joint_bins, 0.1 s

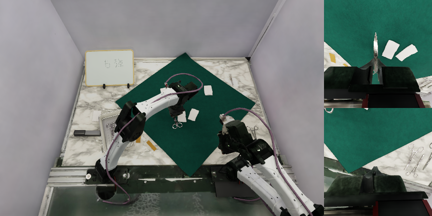R joints 28 29 34 -62 2 13, 114 -242 103, 49 21 -84, 27 -96 -9, 1. L joints -52 129 115 -69 -19 -67, 304 -30 69, 30 13 -94, 29 -96 -3, 12. Camera -154 41 950, 49 -1 -87, -2 -100 0

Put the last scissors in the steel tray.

165 151 131 144 154 170 0 136 106 98 139 130 140 0
